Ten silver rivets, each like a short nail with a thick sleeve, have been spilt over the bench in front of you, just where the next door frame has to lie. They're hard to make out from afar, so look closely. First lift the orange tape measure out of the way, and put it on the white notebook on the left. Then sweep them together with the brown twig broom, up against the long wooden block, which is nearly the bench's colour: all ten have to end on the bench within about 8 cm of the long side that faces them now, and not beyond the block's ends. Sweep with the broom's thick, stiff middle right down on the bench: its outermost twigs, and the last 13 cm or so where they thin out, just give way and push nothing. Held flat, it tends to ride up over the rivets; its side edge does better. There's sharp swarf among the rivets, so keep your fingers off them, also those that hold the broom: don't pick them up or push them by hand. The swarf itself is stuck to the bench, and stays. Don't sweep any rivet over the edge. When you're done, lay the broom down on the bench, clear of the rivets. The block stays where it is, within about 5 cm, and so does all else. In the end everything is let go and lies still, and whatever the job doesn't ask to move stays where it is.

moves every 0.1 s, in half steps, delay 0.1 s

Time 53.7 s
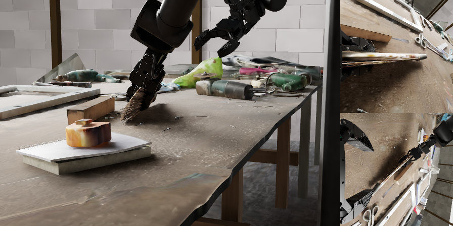C509 R527519673434558452433483572101e603412693 L474553619473567569587548488019e518456514

L477498503500502500490
L474496504
L477496503499502502490
L484498502
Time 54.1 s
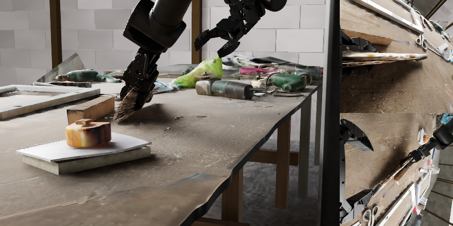C509 R527519673434558452433483572101e603412693 L470553620474568569587548486019e517455516

L486498502
L488498503500504500490
L486498502
L484498502
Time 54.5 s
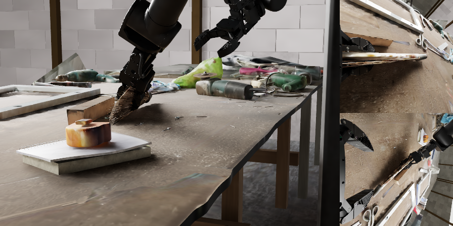C509 R527519673434558452433483572101e603412693 L468553620475568569587548484019e515455518

L491498500
L496498500
L496498500
L496498500
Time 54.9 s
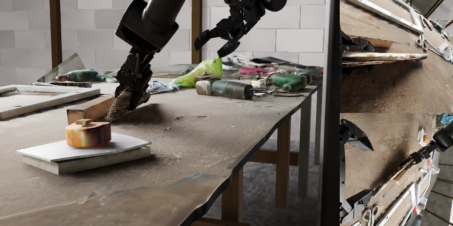C509 R527519673434558452433483572101e603412693 L467553620475568569586548484019e515454518

L497498501
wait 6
L508484497
L520470496
L534474478503504499490
L544484460503508499490
L542500440500510500490
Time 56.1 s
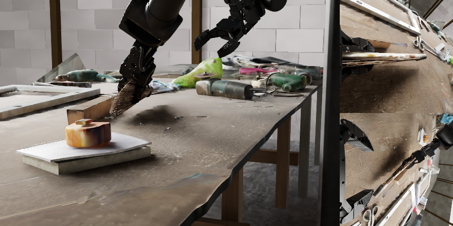C509 R527519673434558452433483572101e603412693 L470548617476567570586548484019e515454510

L544502441500510500490
L546502442500510500490
L544502441500510500490
L545502439501510498490
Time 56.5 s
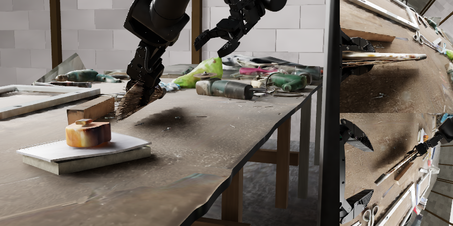C509 R527519673434558452433483572101e603412693 L478548605480567572585548478019e516452497

L543502438501510498490
L543504438500510500490
L544504441500510500490
L547502440501510498490
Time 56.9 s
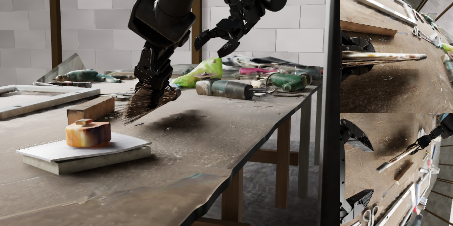C509 R527519673434558452433483572101e603412693 L485548593485567573583548473019e518449486

L545502439501510498490
L543504438500510500490
L543504438500510500490
L545502439501510498490
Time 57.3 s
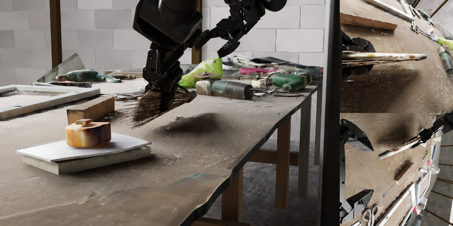C509 R527519673434558452433483572101e603412693 L493548580490566574582548468019e520445477

L543502438501510498490e522482461
L543504438498510499490e523482464
L539504441498508499490
L527500464
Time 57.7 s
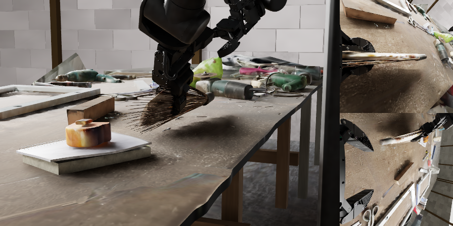C509 R527519673434558452433483572101e603412693 L501548568496566575579548462019e523442470

L525502469501504498490
L526500470501506498490
L524506465
L519504471500504500490
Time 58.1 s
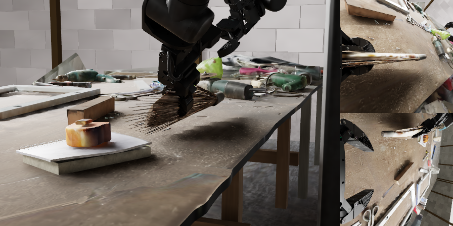C509 R527519673434558452433483572101e603412693 L505548562498566575578548460019e524439467

L517502481
L514510484
L514512489
L516512489
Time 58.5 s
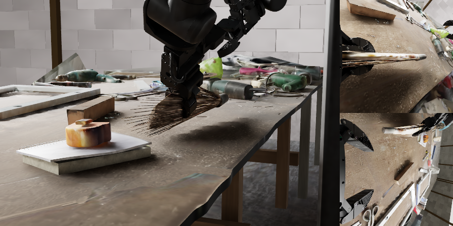C509 R527519673434558452433483572101e603412693 L507549559499566576578548459019e525438465

L515510491
L513512490
L515512491
L513508495
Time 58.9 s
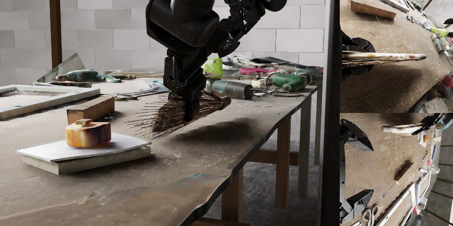C509 R527519673434558452433483572101e603412693 L508550557499566576578548459019e526439466

L510506498
L505504498
L505502498
L505502498
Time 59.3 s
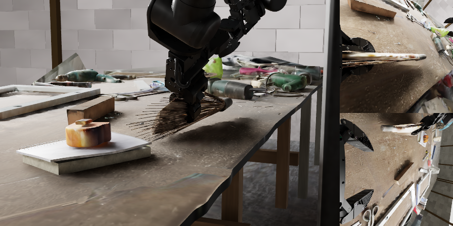C509 R527519673434558452433483572101e603412693 L509551557499566576578548459019e526439466

L505502498
L505502498
hold
hold
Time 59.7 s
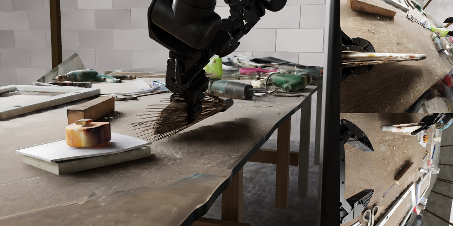C509 R527519673434558452433483572101e603412693 L509551557500566575578548459019e526439466

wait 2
L500502500
L500506500
L497510501500502500490
L496510505
L490508507
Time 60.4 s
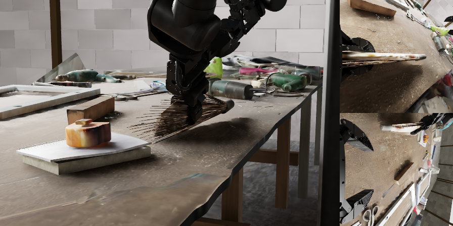C509 R527519673434558452433483572101e603412693 L509553557500566575578547459019e526440467

L489506506
L491502505
L489502504
L487504505
